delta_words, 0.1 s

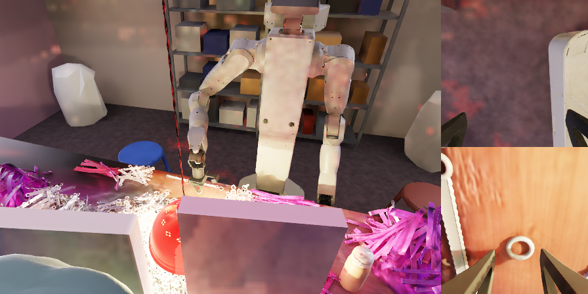R -108 961 1022, 3 100 -1, -32 0 -95, 41. L 599 1306 1026, 3 98 -19, -92 10 38, 89. Base. Camera 986, 0 57 82, 100 0 0

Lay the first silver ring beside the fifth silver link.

R left 1 down 2 tipleft 1 open 1 L right 0 B500500500
